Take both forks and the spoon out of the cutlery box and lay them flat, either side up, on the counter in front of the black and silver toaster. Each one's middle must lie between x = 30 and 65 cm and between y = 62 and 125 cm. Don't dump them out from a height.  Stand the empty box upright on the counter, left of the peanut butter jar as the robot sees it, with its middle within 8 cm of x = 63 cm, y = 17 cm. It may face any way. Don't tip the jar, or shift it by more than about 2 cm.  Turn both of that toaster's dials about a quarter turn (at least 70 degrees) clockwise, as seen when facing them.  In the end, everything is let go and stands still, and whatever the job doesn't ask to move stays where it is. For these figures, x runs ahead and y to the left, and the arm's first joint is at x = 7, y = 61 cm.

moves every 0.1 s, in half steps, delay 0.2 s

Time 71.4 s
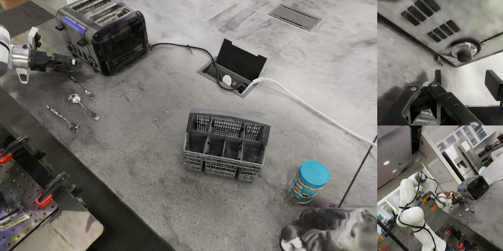C553 R396679455589539522545422457060e355550382

R496492492492500498500
R498492494
R500492496
R500494498
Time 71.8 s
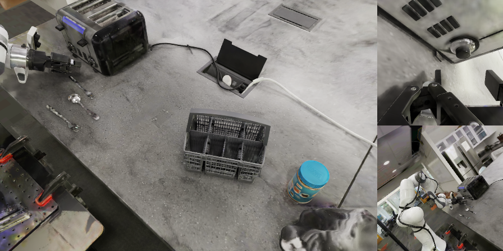C553 R396679453590539519544419460060e355550382

R500494498
R500496498
R500498496
R500498496
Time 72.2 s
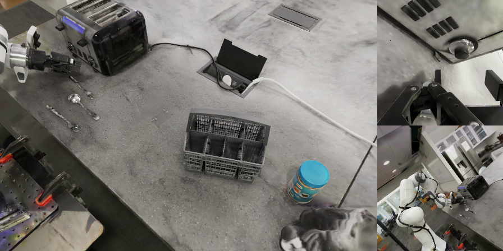C553 R396678453590539519544419461060e355549382

R500500496
hold
hold
hold
